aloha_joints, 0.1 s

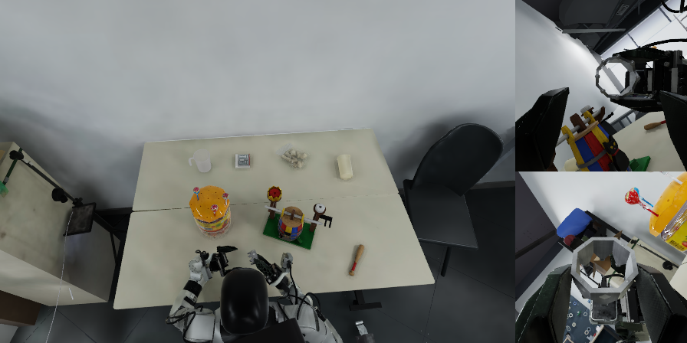R joints 7 -32 22 -38 90 7 30, 198 -25 202, 55 69 48, 60 7 -79, 42. L joints -29 35 -30 13 -53 -65 -72, 204 36 186, -10 -85 51, -74 -27 -61, 66. Camera -106 -13 1159, 57 -3 -82, -5 -100 0
[-0.503, 0.607, -0.525, 0.235, -0.922, -1.138, -1.255, 0.81, 0.121, -0.555, 0.376, -0.669, 1.567, 0.116, 0.531, 0.51]

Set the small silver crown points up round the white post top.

[-0.503, 0.607, -0.525, 0.235, -0.922, -1.138, -1.255, 0.81, 0.098, -0.490, 0.429, -0.677, 1.538, 0.105, 0.506, 0.00]
